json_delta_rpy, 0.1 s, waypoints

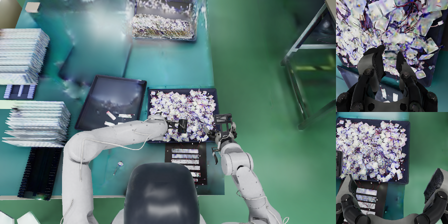R 461 -244 222, 82 12 -56, 14 -99 -2, 121. L 511 -7 60, 37 -18 -91, -92 6 -38, 18. Camera 79 -21 1220, 41 1 -91, 2 -100 0

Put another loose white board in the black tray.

{"left": {"position": {"x": 5.8, "y": -7.9, "z": -9.2}, "rotation": {"roll": 0.7, "pitch": 1.1, "yaw": -1.3}, "grip": 0.09}}
